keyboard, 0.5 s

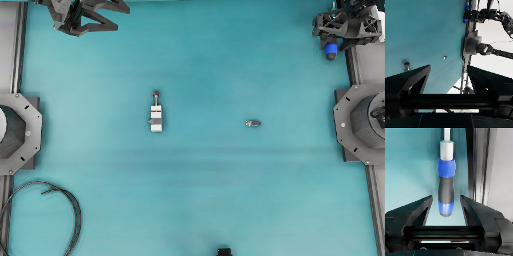R 375 765 380, 0 100 -7, 99 -1 -13, 46. L -148 552 335, 83 55 3, 55 -83 2, 63. Camera 784, 0 98 20, 100 0 0

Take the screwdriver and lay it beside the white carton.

R> d1 r54 s1
